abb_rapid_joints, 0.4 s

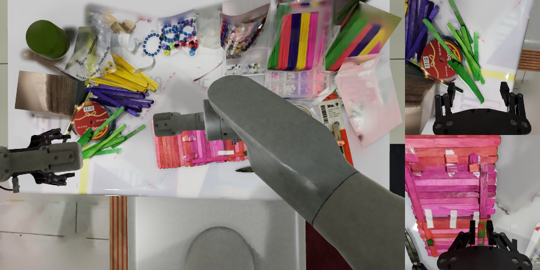R joints 30 -1 -74 -39 -27 34 44, 339 -29 17, 5 0 -100, 99 10 5, 17. L joints -37 62 93 -85 -15 14 -31, 261 298 95, 2 -26 -96, -99 -11 1, 68. Camera 304 -2 706, 0 4 -100, 0 -100 -4
T_ROB_R: MoveAbsJ [30.3,-1.2,-74.3,-39.5,-26.7,34.1,44.4], vmax, fine, tool0;
T_ROB_R: g_MoveTo 16.9;
T_ROB_L: MoveAbsJ [-37.3,61.7,93.1,-85.0,-14.6,13.7,-31.2], vmax, fine, tool0;
T_ROB_L: g_MoveTo 68.2;

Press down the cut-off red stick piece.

T_ROB_R: MoveAbsJ [31.2,7.0,-74.7,-51.5,-26.8,36.9,50.0], vmax, fine, tool0;
T_ROB_R: g_MoveTo 11.2;
T_ROB_L: g_MoveTo 69.2;
